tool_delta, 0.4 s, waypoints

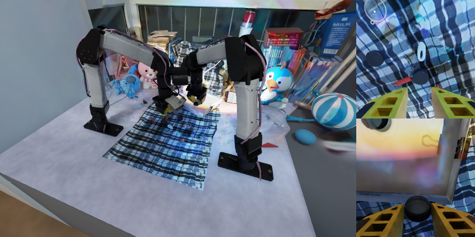R 96 456 698, 9 99 14, 83 0 -56, 30. L -56 447 595, 3 100 -2, -69 1 -72, 26. Camera 532, 0 63 77, 100 1 0

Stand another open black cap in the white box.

R527496522496504513489 L522500525499495509501
